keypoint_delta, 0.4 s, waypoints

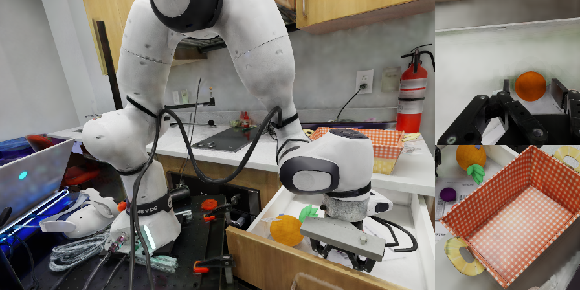R 242 470 411, 0 100 0, -77 0 64, 57. Camera 527, -3 28 96, 99 12 0

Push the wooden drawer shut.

R497403496498499508506499503
